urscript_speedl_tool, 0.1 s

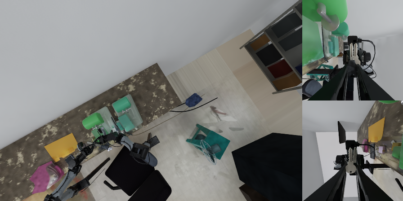R -475 1176 -193, -95 1 -32, 1 100 0, 26. L -498 1184 -217, 66 3 75, 1 -100 3, 23. Camera 1419, 0 99 14, 100 0 0

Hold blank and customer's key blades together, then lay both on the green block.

speedl(in_tool([0.003, -0.001, 0.003, 0.00, 0.00, 0.00]), a=5) # right
rq_move(255) # right
speedl(in_tool([0.003, -0.003, 0.004, 0.00, 0.00, 0.00]), a=5) # left
rq_move(255) # left
